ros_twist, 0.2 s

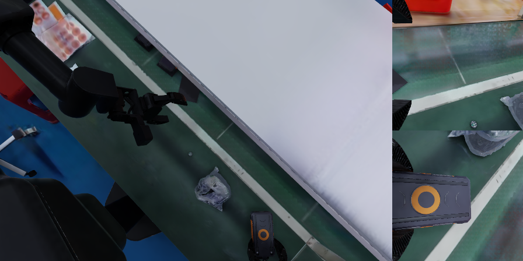R 237 -477 62, 41 41 -82, 72 -70 1, 85. L 358 105 207, 54 -44 -72, -73 18 -66, 105. Camera 278 -67 944, 10 10 -99, 70 -71 0

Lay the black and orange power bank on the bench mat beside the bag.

right_twist: {linear: {x: -0.037, y: -0.069, z: -0.118}, angular: {x: 0.01, y: 0.05, z: -0.02}}
right_gripper: {position: 0.044}
left_twist: {linear: {x: 0.000, y: 0.000, z: 0.000}, angular: {x: 0.00, y: 0.00, z: 0.00}}
left_gripper: {position: 0.105}
